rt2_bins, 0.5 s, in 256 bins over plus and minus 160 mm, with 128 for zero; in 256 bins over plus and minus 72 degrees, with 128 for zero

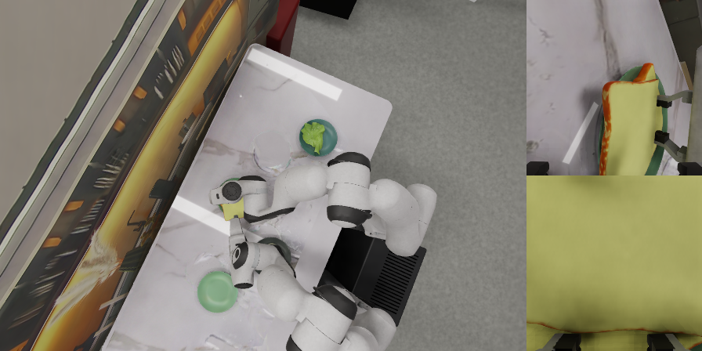R 632 -56 42, 10 4 -99, 79 60 10, 40. L 552 54 66, 42 -64 -65, 35 -54 76, 78. Camera 483 -63 1361, 4 -9 -99, -92 -40 0

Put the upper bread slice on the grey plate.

0 128 128 128 128 128 128 124 128 128 128 128 128 128 0
